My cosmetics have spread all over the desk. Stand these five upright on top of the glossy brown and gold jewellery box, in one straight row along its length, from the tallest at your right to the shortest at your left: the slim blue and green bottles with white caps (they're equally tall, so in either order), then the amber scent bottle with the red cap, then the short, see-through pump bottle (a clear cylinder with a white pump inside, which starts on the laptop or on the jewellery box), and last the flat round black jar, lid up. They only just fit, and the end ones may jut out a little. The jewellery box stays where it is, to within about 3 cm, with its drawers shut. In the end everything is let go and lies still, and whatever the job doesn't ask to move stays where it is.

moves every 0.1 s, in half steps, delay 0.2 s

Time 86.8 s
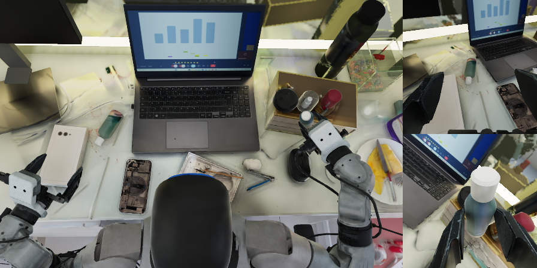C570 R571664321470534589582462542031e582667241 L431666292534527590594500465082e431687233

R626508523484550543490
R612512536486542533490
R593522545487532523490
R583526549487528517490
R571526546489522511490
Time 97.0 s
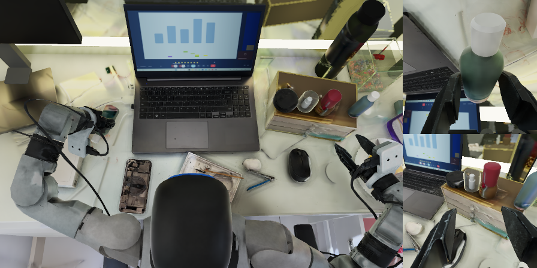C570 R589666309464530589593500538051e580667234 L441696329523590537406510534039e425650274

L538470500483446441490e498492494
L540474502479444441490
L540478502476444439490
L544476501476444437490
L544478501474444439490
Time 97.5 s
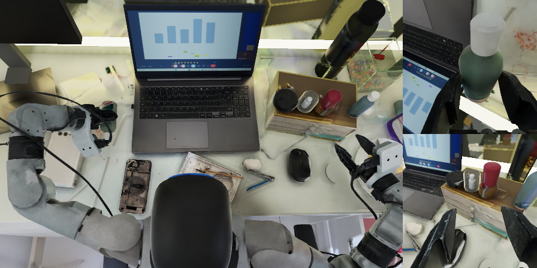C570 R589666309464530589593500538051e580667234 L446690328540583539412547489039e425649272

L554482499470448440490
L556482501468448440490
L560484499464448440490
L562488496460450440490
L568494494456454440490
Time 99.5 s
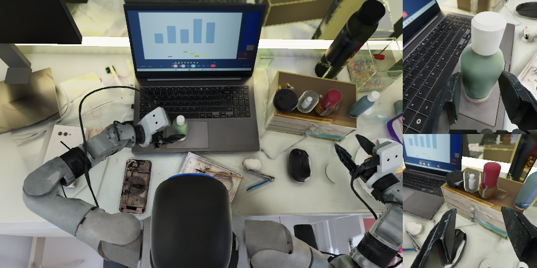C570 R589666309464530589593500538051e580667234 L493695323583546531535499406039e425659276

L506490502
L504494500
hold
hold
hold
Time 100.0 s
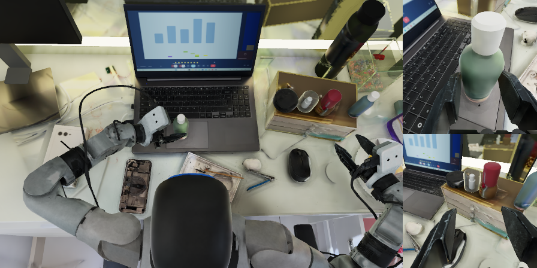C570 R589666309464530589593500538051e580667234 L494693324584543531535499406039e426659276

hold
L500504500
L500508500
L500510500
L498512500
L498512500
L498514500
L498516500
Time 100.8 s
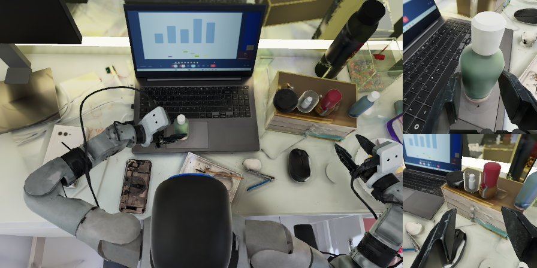C570 R589666309464530589593500538051e580667234 L494694323585542531535498406039e426660276

L498518500
L498518500
L498514500
L498512500
L498514500
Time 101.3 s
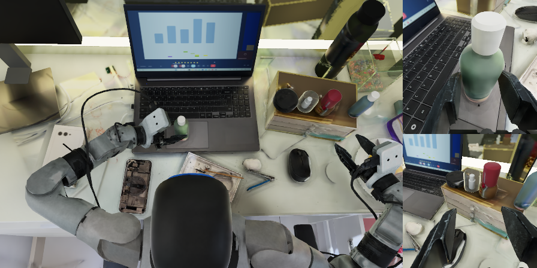C570 R589666309464530589593500538051e580667234 L495696324585542531535498406039e426661276

L498516500
L498514500
L498514500
L498516498
L498518498
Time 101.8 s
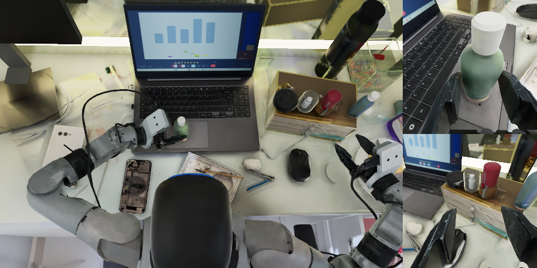C570 R589666309464530589593500538051e580667234 L495697324585542531535499406039e426661276

L496518498
L496518498498502506529
L496518496498502506529
L496516496498500506520
L498512496
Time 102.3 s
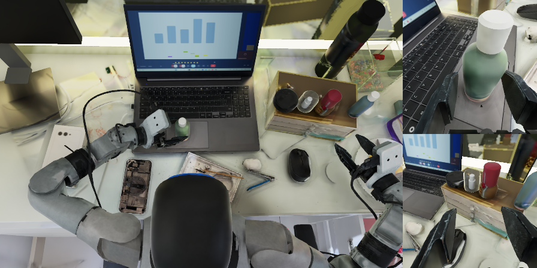C570 R589666309464530589593500538051e580667234 L495698324585541532535500406055e426662277

L498512496
L498510496
L498506498
hold
hold
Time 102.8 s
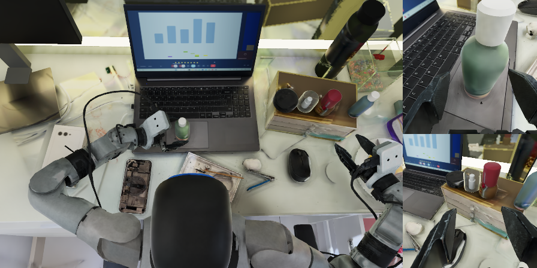C570 R589666309464530589593500538051e580667234 L494700324585543531535500406067e426662276

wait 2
R470502506500492500500 L479494491
R441504511500482500500 L459488484
R393510518500464500500 L442476475
R363514522500454502500 L440470473
R343520523498450502500 L430460476504492492500
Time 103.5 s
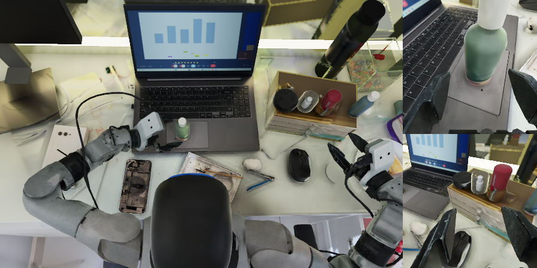C570 R582666310458530586590499544051e580667235 L489699322583545532536500407067e424660273

R337522521498448502500 L423450478503482488500
R335526520496450502500 L415438485507468484500
R335528520496452502500 L411430489509460481500
R337534515496454502500 L427440492509464483500
R339538513494454500500 L444454495507472486500
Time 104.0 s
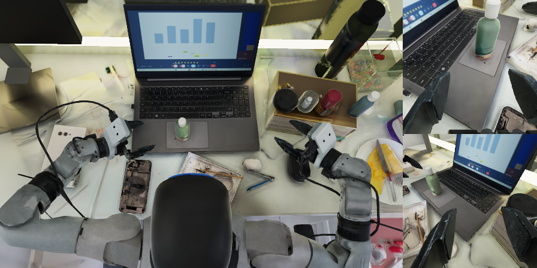C570 R545669316428529563565498576051e581670246 L468689317578540548552501414067e421650258

R342540511494458500500 L470476498503484490500
R346544509492462498500 L484490501500490494500
R378544503492470500500 L494498500
R408542501492478496500 L492500500
R454530503496490496500 L492500500
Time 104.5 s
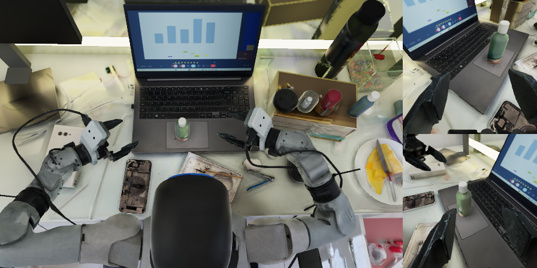C570 R514673319412528539540498591051e579672264 L462683316575534558561501421067e422644251

R478512501498494496500 L492502500
R494504502 L494502500
R494498502 L496502500
R494496500
R494494500
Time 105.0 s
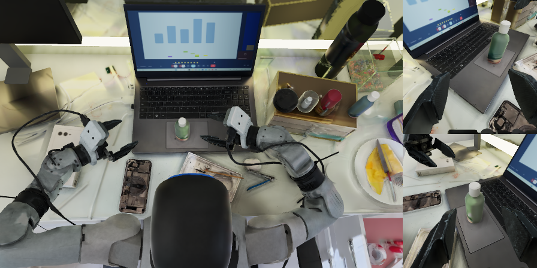C570 R506678320411531532535502594051e576675271 L461684316574534558562500422067e422644251

R496496500
R496498500
R498498500
hold
hold
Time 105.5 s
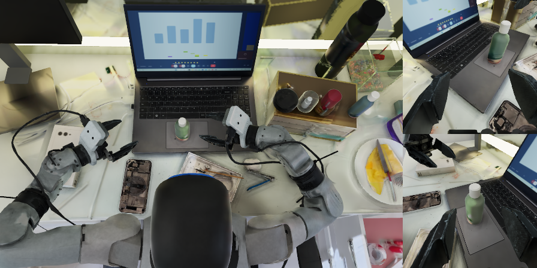C570 R506678320410530532534501594051e575675272 L461684316574534559562500422067e422644251

hold
R478510507
R457520515
R441528519
R439534522
R445528521
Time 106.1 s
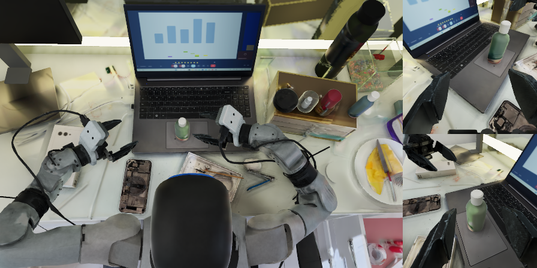C570 R499679321410529531533500594051e571677276 L461684316574534559562500422067e422644251

R453524519
R475516511500502498480
R490510507500502498480
R498504504500502500489
hold
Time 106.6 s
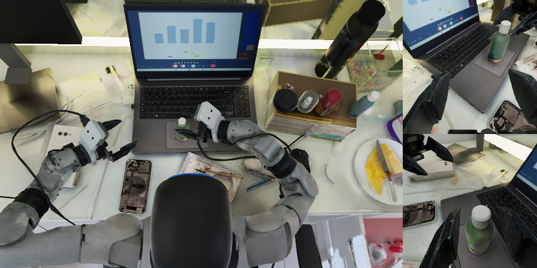C570 R490683324410530532533501594032e565680282 L461684316574534559562500422067e422644251

hold
hold
hold
R500500500500500500477
R500500500500500500477
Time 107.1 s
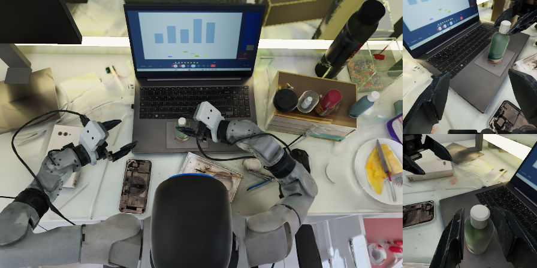C570 R490683325410530532534501594031e565680282 L461684316574534559562500422067e422644251

R500500498500500500489
R500500498500500500489
R500500500500500500489
hold
hold
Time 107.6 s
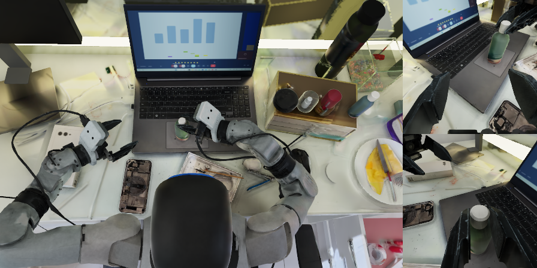C570 R490683325410530532534501594019e565680282 L461684316574534559562500422067e422644251

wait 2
R508476498500502500490
R516450497500504500490
R554428491502514500490
R583420487502520502490
R615432481500528502490
R625440479500530504490
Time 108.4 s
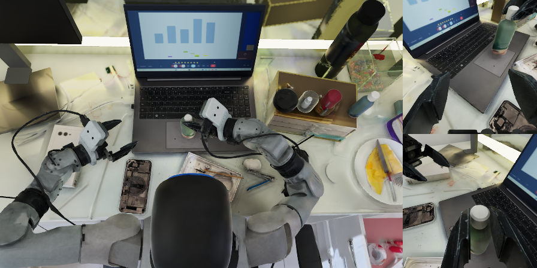C570 R499675324414532540542499591019e570676278 L461684316574534559562500422067e422644251

R635444478502534506490
R635438482506534506490e539482406
R637434484510536505490e523490415
R644438488510540503490
R650448489506548500490
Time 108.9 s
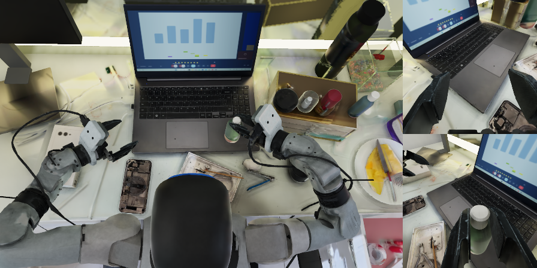C570 R526667320426533558562502578019e581670261 L461684316574534559562500422067e422644251

R654450495506552500490
R656460497506560500490
R656468499504564500490
R650478499502568500490
R646486502502570500490
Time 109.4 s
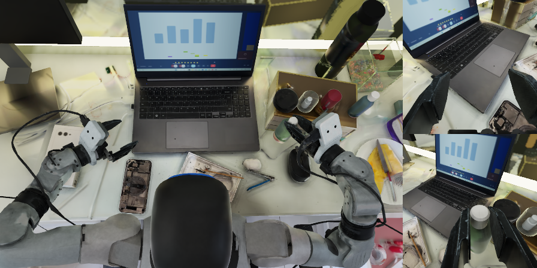C570 R557658318451531582586500551019e583669248 L461684316574534559562500422067e422644251

R639492510500570500490
R635498518498570500490
R608504540498556500490
R583512557498544500490e506482530
R556518561496530500490e506482530
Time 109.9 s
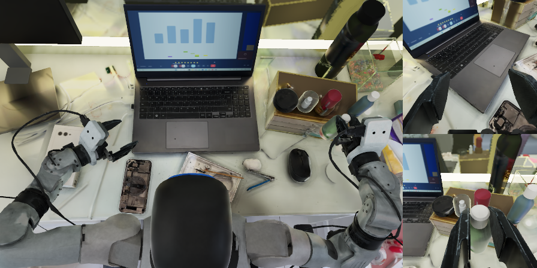C570 R589656322501529596600501499019e583668248 L461684316574534559562500422067e422644251

R539516558496522500490
R518510535498510500490
R513506515498506498490
R508500502
R508498500
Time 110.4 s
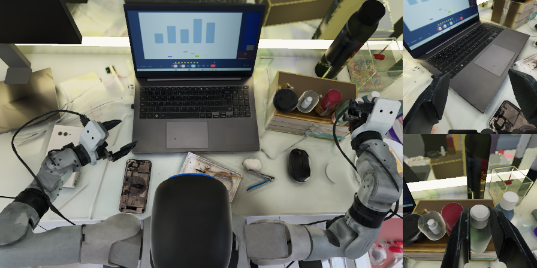C570 R596659332514530594599501485019e583666253 L461684316574534559562500422067e422644251

R506496500
R506496500
R504498500
hold
hold
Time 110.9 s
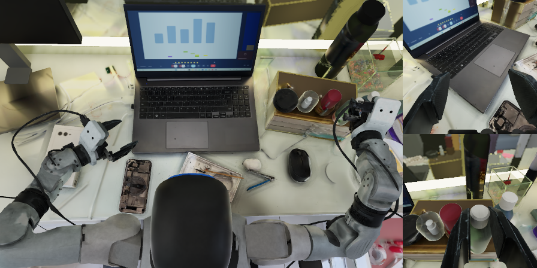C570 R597659332515530594599501484019e583666253 L461684316574534559562500422067e422644251

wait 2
R502500506
R503500510
R505500514
R503498516
R501500516
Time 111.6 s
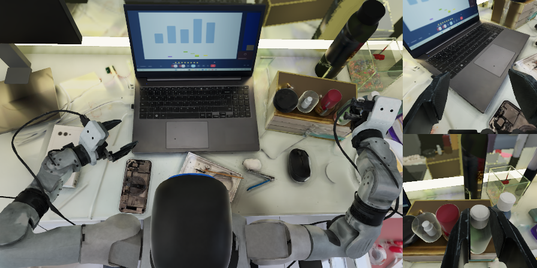C570 R598659333517531594598500483019e583665254 L461684316574534559562500422067e422644251

R501500516
R499500516
R501500516
R499500516
R501500514
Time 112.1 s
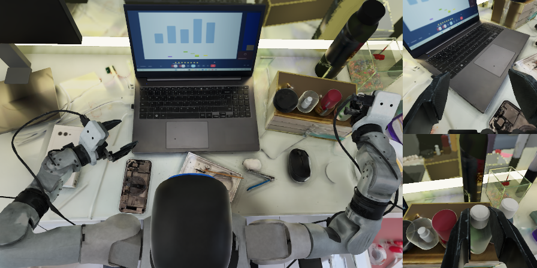C570 R599660337517531594598500482019e583665256 L461684316574534559562500422067e422644251

R499502514
R499502510
R498502508
R498504504
R498504502
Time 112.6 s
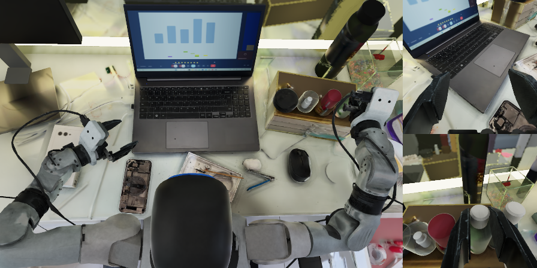C570 R599661339517531593598499482019e583664257 L461684316574534559562500422067e422644251

R496504502
R496504500500500502514
R496504500500500502512
R494504500500498502508
R494502500
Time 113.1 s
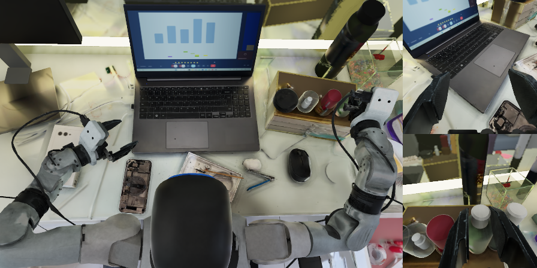C570 R599661339517530594598500482030e583665257 L461684316574534559562500422067e422644251

R496500500
hold
hold
hold
hold
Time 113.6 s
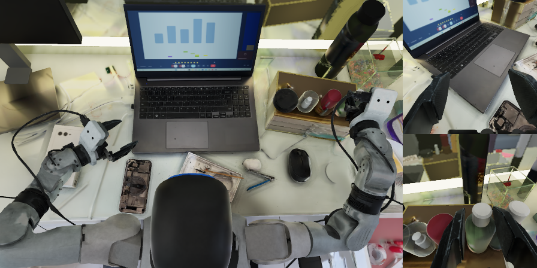C570 R599661339517530594598500482030e583666256 L461684316574534559562500422067e422644251

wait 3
R497500486
R495500474
R494498462
R492494458
R491492442500496500500
R488490429500490500500
R490486424500470500500
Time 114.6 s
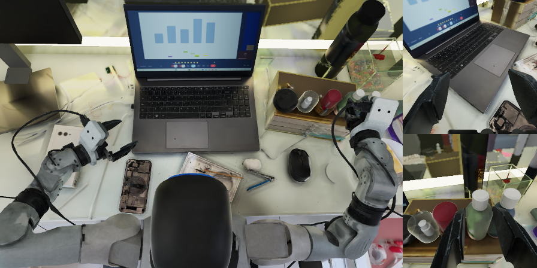C570 R598661331516531594598500483030e583667251 L461684316574534559562500422067e422644251

R490484428502452498500
R501482446504458496500
R504482462506466498500
R503490482504482498500
R506496492500492498500
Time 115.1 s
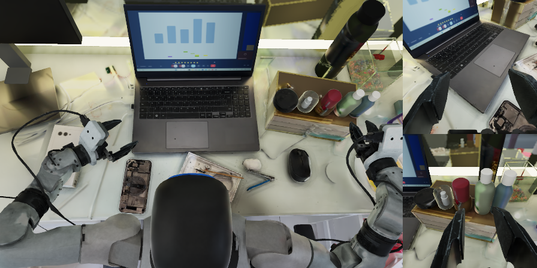C570 R595660318492531595600501508030e582665240 L461684316574534559562500422067e422644251

R504500498
R506504498
R506504498
R506506498
R504504498
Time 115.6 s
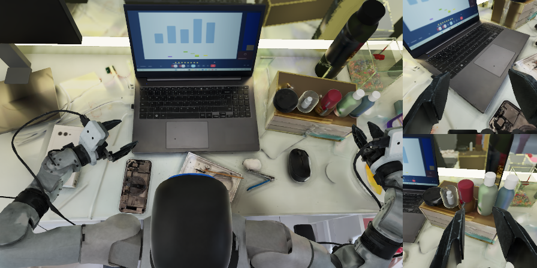C570 R595658316486529595599500515030e582664239 L461684316574534559562500422067e422644251

hold
hold
hold
hold
R500500500500500500540
R500500500500500500540
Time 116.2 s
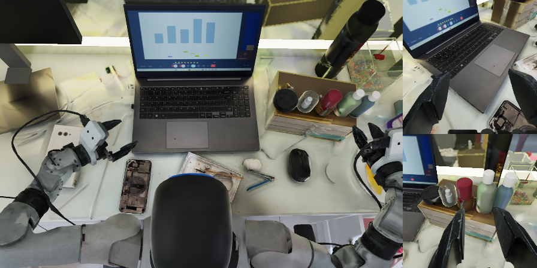C570 R596659316486530594599500514030e582664239 L461684316574534559562500422067e422644251

R500500500500500500538
R500500500500500500519
R500500500500500500507
hold
hold
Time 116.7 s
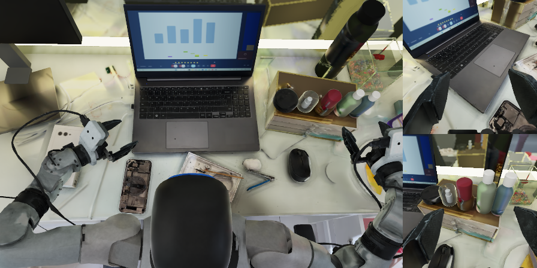C570 R596659316486530594599500514082e582664239 L461684316574534559562500422067e422644251

hold
hold
hold
hold
hold
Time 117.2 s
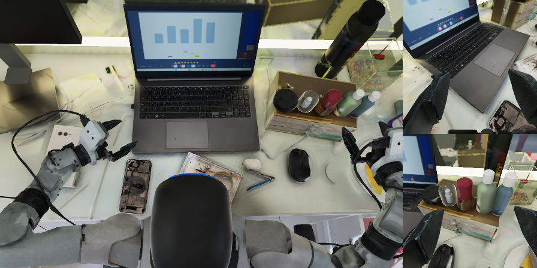C570 R596659316486530594599500514082e582664239 L461684316574534559562500422067e422644251

hold
hold
hold
hold
hold
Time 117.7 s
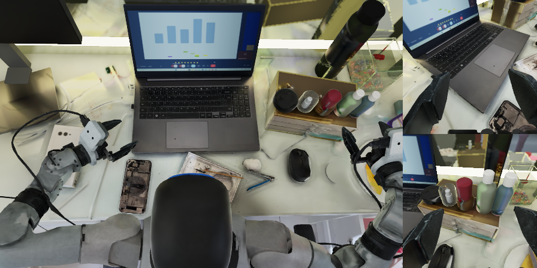C570 R596659316486530594599500514082e582664239 L461684316574534559562500422067e422644251

done
